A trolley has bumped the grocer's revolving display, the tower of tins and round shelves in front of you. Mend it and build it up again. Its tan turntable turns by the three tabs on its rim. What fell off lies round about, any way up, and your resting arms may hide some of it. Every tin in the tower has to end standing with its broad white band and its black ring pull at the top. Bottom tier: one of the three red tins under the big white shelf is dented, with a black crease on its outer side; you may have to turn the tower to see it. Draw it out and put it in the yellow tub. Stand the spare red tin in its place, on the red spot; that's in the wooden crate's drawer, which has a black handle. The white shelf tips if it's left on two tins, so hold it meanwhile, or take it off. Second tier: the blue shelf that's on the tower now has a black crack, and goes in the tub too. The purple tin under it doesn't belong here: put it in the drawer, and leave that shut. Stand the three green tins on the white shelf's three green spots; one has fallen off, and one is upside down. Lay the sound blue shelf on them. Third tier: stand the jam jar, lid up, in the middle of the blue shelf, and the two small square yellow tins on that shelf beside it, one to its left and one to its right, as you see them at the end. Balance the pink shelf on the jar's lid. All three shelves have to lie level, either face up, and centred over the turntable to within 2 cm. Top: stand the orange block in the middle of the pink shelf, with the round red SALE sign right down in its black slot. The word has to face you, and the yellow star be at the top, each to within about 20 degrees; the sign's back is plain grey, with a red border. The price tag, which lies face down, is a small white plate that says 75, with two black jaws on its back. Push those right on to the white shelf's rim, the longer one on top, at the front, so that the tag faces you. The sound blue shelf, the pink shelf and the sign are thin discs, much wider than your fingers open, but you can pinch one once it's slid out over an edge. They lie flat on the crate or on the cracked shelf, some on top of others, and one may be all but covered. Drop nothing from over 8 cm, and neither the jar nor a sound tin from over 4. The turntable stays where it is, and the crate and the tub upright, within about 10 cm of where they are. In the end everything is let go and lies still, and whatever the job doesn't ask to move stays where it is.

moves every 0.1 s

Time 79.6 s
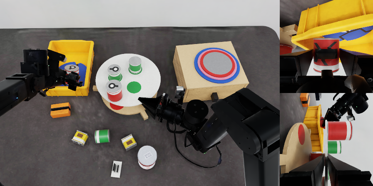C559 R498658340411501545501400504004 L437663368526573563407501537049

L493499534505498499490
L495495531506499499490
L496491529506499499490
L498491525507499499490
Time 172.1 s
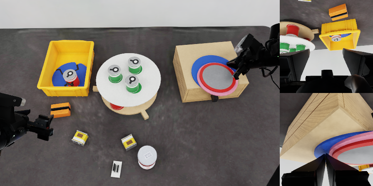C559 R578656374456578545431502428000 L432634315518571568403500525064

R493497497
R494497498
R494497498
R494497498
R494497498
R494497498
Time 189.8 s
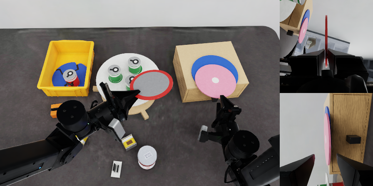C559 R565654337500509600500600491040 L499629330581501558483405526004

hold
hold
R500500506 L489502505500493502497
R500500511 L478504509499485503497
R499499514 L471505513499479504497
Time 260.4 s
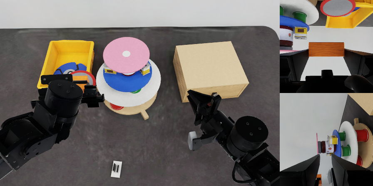C559 R533629328450512586506599489020 L455625333495551586400500494064

L522474511500501500490
L521473510
L522475512501501501490
L523476513
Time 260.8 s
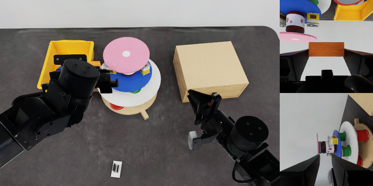C559 R534629328450512586506599490020 L466614338498551586400501497064

L523477514501501501490
L524481516
L525484519500501501490
L520490516
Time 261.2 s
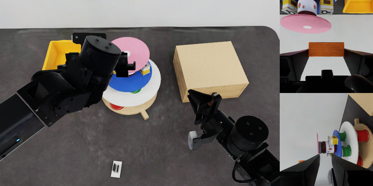C559 R534629328450512586506599490020 L476607345500551586400500499064

L519497518
L521503522501501500490
L520511525
L517513523
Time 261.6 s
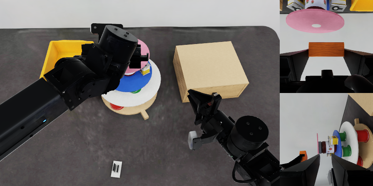C559 R534629328450512586506599490020 L483609352500551586400500500064

L513511520
L511509517
L507504512
L505504509
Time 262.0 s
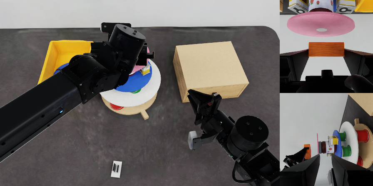C559 R534629328450512586506599490020 L486613358500551586400500500064

L505505508
L505506507
L504506506
L503506506
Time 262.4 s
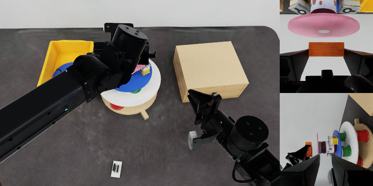C559 R534629328450512586506599490020 L488615360501551586400500500064

L503507506
L504509506
L503508504
L501505503
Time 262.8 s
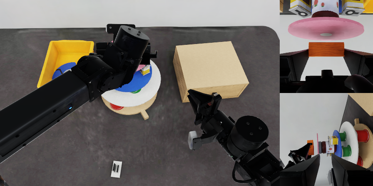C559 R534629328450512586506599490020 L489617362501550586400501500064

L501502502
L501502501
L501502501
L501502501
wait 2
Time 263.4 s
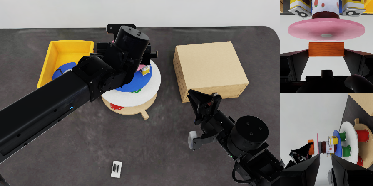C559 R534629328450512586506599490020 L489617362501550586400501500064

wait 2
L499502500
L499505500
L499506500
L499505500500500501490
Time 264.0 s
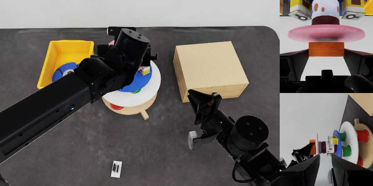C559 R534629328450512586506599490020 L489620362500551586400500500064

L499504500
L499504500
L499503500
hold
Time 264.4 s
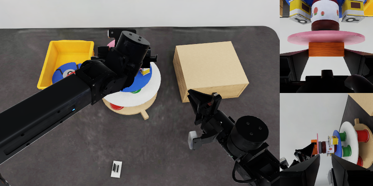C559 R534629328450512586506599490020 L489621362500551586400500501064

L499499500500500500521
L499499500500500500521
L499499500500500500517
hold
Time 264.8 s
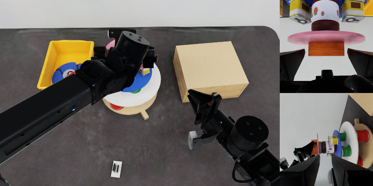C559 R534629328450512586506599490020 L489621362500551586400500501083

hold
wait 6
R485504500 L500490493
R471508500499501501500 L500480487
R479506501 L500482490
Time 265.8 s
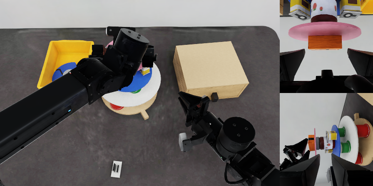C559 R527631328449513585507599489020 L488618360500551586400499501084

R481504502500503501506 L496489491498499500500
R473505501500503501506 L492496491496498501500
R467508501 L490495489496498501500
R468507502500503502500 L483497486494498501500
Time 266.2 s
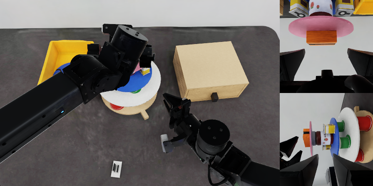C559 R515634328451514586508599488026 L486614356499554584400498500084

R467507502500503502500 L476501484491497502500
R467507501499503502500 L473504483490497501500
R467508501499504502508 L472507482491497501500
R467509501500504501508 L470509481491498500500
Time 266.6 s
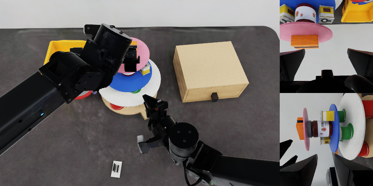C559 R501637328453514587507599488031 L475614350494562578400496496084

R468510501500503501500 L469511481491498500500
R467510501500503501505 L469511481493498500500
R466510501499503501500 L470510480494498500500
R467511501 L471509481494499499500
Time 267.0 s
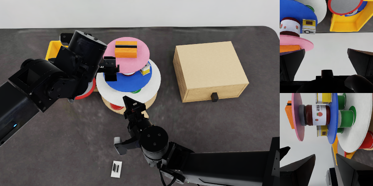C559 R487640329455513588506599488038 L462617343492568573400496493084

R468513503499503501505 L470508481495500499500
R468515504500503500505 L470509481496500499500
R468514503 L471509482496500499500
R469515505500503500507 L471508482497500499500
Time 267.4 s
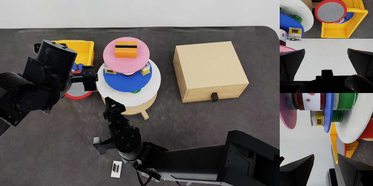C559 R474644330457513589505599489044 L450619336491571570400497491084

R468517507500503500506 L470508481
R470519507499503500500 L472508482498501499500
R472521510499504500500 L472507483
R473524513500504500500 L471507483
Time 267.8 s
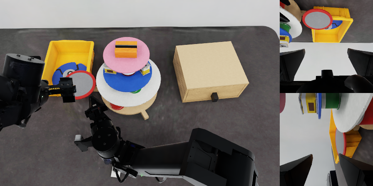C559 R461650334460511591504599489048 L437622329491573568401497490084

R476526514499504499500 L472507483500501498500
R477526515499504499500 L473506484
R477525517500504499500 L473506484
R480526516499504498500 L476506485
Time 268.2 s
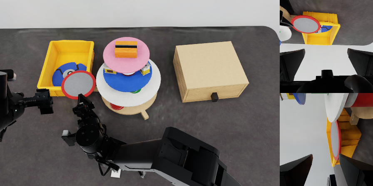C559 R452656340463510592502599490048 L426624322491573568401499488084

R489521510499503497500 L486504490501503499500
R497513504 L490503492501503499500
R501509501 L489503493
R502508500 L489502493
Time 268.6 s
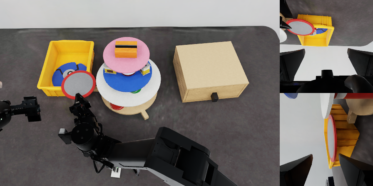C559 R449659342465511593503599490048 L419625318492572569401499489084

R502509500 L492502494502502499500
R502509500 L494502495
R502508500 L496501497
R502506500 L496500498
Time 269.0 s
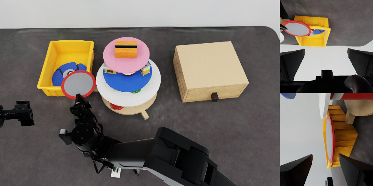C559 R449660342465511593504599490048 L415626316492572569401500489084

R501504500 L496500497
R501504500 L497501497
R501503500 L498501497
hold
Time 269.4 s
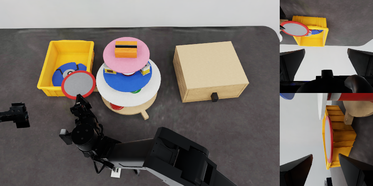C559 R449661342466512593504599489048 L413626315492571570401500489084

L502501499
L503501500
L503501500
L503500500
L503500500
L502500500
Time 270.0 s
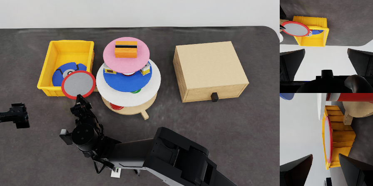C559 R450661342466512593504599489048 L413626315493571570400500490084

hold
hold
hold
R497499507
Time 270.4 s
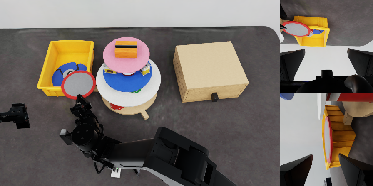C559 R449661342466512593504599489048 L413626315494571570400500491084

R495499512
R494499514
R495499508
R494499505
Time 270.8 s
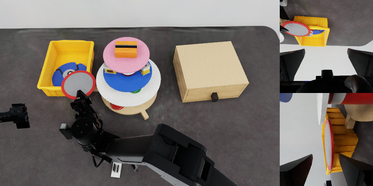C559 R449661347467512594505599489048 L413626315494571570400500491084

R494498505
R494498507
R495498508
R495499507
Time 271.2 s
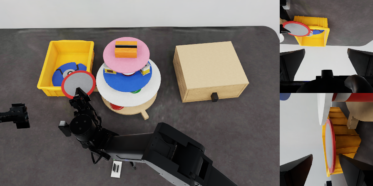C559 R448661349467512594505599489048 L413626315494571570400500491084

R495499506
R495499504500499501460
R496498501500499501460
R497499500500499501467
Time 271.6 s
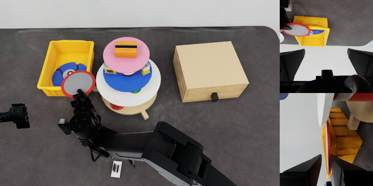C559 R447661351467512594505599489009 L413626315494571570400500491084

R497498500500499501487
R497498500
R497498500
R497498500
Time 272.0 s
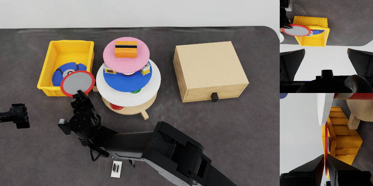C559 R447661351467512593505599489004 L413626315494571570400500491084

R498498500
R499498499
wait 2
R501484501500499501497
R502469501499498502497
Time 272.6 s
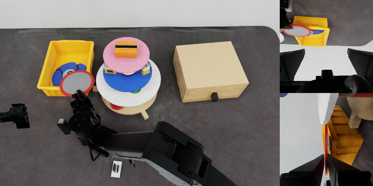C559 R446659350465513593504599488004 L413626315494571570400500491084

R508452505496494504497
R513444508493491506497
R516446511490490507497
R516449509489489507497
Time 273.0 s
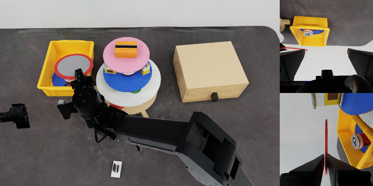C559 R450639354456515589498598482004 L413626315494571570400500491084

R514453507487487507497
R514453506486487507497
R514450507486488508497
R515447506485489508497
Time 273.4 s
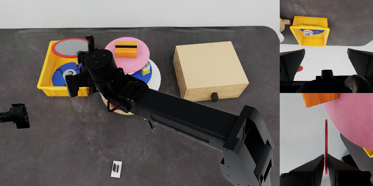C559 R456617358440525576491592463004 L413626315494571570400500491084

R516452505484489508497
R517457503483489507497
R518466501483489507497
R519471499482489507497
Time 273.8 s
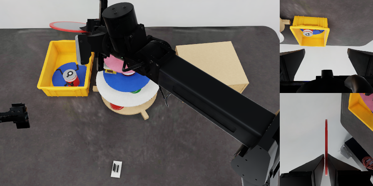C559 R462601361430530565486583447004 L413626315494571570400500491084

R520478498481489507497
R520482498481490508497
R520493496481490507497
R521497495481490507497
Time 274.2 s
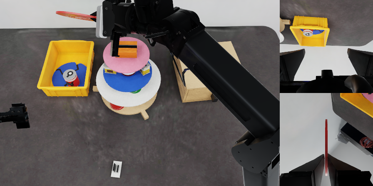C559 R471592362418535546485565426004 L413626315494571570400500491084

R522501493481491508497
R523503493481491508497
R523505491482491508497
R525505490482491509497
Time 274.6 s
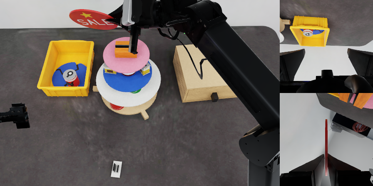C559 R480593361411535530487544411004 L413626315494571570400500491084

R524504490482491509497
R524502490483491510497
R524503490483491510497
R524503491484492510497
